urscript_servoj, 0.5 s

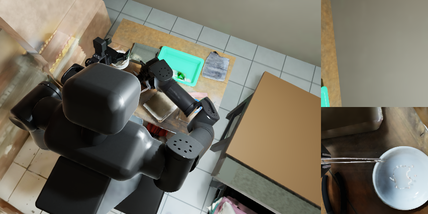R joints -41 -17 72 -90 42 9 88, 368 28 52, -5 4 -100, 56 83 0, 8. L joints 23 9 3 -136 9 38 -6, 464 215 219, 95 -18 -25, -18 -98 1, 107. Camera -18 -194 1112, 27 11 -96, 38 -92 0
servoj([-0.7108, -0.2904, 1.2619, -1.5706, 0.7267, 0.1533, 1.5395]) # right
rq_move(237) # right
servoj([0.3933, 0.1620, 0.0468, -2.3749, 0.1635, 0.6713, -0.1010]) # left
rq_move(0) # left

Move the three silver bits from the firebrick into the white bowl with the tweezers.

servoj([-0.6310, -0.3048, 1.2283, -1.5811, 0.6413, 0.3589, 1.4587]) # right
rq_move(246) # right
